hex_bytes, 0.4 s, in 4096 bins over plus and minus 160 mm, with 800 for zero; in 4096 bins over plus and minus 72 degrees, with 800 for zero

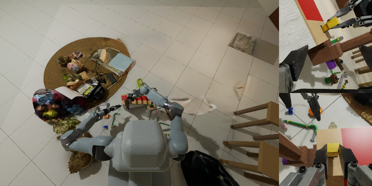R -131 1213 442, -68 72 -13, -18 0 98, 18. L -194 1213 386, 86 18 47, 38 -85 -36, 79. Camera 1453, 2 91 41, 100 -2 0

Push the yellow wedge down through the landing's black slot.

7A77F184A800800800FFF800800800800800800366
